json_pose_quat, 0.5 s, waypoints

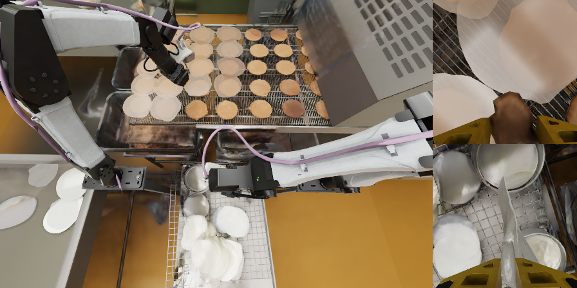R -6 -18 370, 9 31 -95, 97 -26 1, 8. L 380 161 446, 22 -23 -95, -65 -76 4, 31. Camera -78 11 926, 36 1 -93, 1 -100 0
{"right": {"position": [-0.006, -0.018, 0.370], "rotation": [0.097, -0.781, -0.602, -0.133], "gripper": 0.008}, "left": {"position": [0.380, 0.161, 0.446], "rotation": [0.072, 0.927, -0.338, 0.144], "gripper": 0.031}}

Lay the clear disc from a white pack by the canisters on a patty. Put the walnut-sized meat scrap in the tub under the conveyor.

{"right": {"position": [0.088, -0.116, 0.422], "rotation": [0.111, -0.719, -0.675, -0.124], "gripper": 0.000}, "left": {"position": [0.396, 0.329, 0.460], "rotation": [0.016, 0.984, -0.114, 0.138], "gripper": 0.000}}
